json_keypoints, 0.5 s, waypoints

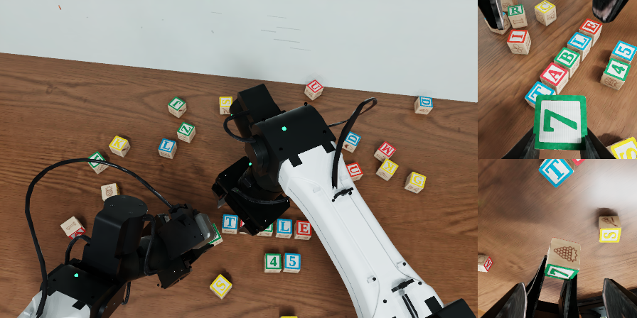R 348 26 170, -11 33 -94, -65 -74 -18, 50. L 316 74 112, 46 -65 -60, -83 -55 -5, 29. Camera 134 9 777, 46 3 -89, 11 -99 3
{"right": {"points": [361.7, -14.4, 282.1, 370.7, 51.4, 176.2, 325.2, -0.3, 163.4]}, "left": {"points": [260.0, 151.8, 184.2, 295.1, 60.0, 111.1, 336.3, 87.1, 113.5]}}

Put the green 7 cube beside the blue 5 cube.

{"right": {"points": [364.6, -9.4, 277.2, 377.0, 50.4, 168.1, 323.6, 5.7, 160.1]}, "left": {"points": [255.1, 137.6, 181.4, 308.6, 50.0, 116.3, 337.4, 76.2, 116.3]}}
